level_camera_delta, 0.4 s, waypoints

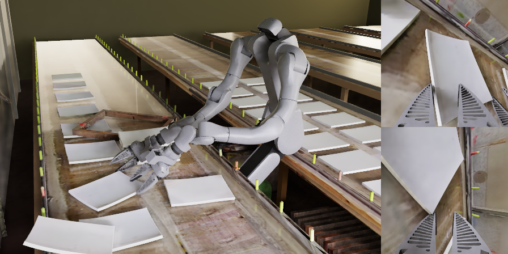R -356 838 1756, -86 50 -10, -50 -87 -5, 39. L -232 838 1563, -71 71 3, -47 -50 73, 61. Camera 875, 0 34 94, 100 0 0

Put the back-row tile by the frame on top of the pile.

R504499494500500500501 L495499507500500500499
